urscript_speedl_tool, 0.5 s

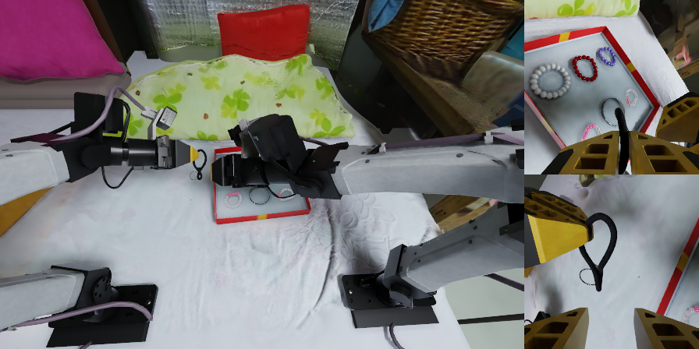R -83 388 306, -80 50 34, 60 61 51, 29. L -152 376 346, 80 45 39, 60 -64 -49, 5. Camera 556, 3 79 61, 100 -3 0

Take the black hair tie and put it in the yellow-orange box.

speedl(in_tool([0.008, 0.098, -0.105, -0.35, -0.13, 0.10]), a=5) # right
rq_move(155) # right
speedl(in_tool([-0.010, -0.087, -0.108, 0.19, 0.11, -0.24]), a=5) # left
rq_move(255) # left
